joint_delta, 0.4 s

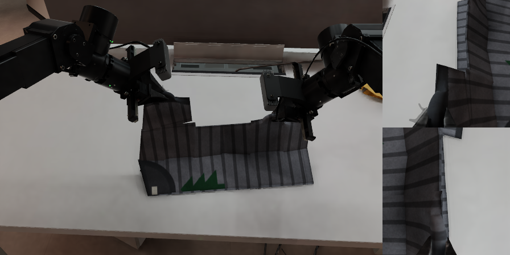R joints 4 124 118 -63 -30 -88, 491 -184 139, 25 51 -82, 95 4 31, 11. L joints -15 118 111 -43 32 60, 486 61 186, 34 -68 -65, -94 -16 -31, 11. Camera -33 -36 608, 71 5 -70, 7 -100 0

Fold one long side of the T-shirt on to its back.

R496403429473500495489 L463379407494477468489
